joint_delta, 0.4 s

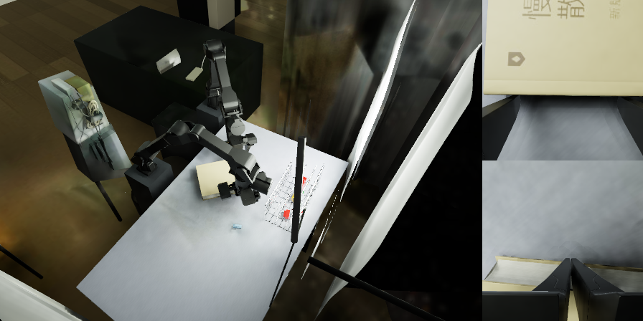R joints 8 135 112 -73 -16 48, 418 -143 23, -15 25 -96, -66 -74 -9, 1. L joints -41 104 61 -26 1 2, 297 -8 22, 27 -25 -93, -68 -73 0, 86. Camera 787 -735 1033, -35 54 -76, 84 53 0

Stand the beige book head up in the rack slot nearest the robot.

R506478532460478575501 L548481569431527625499
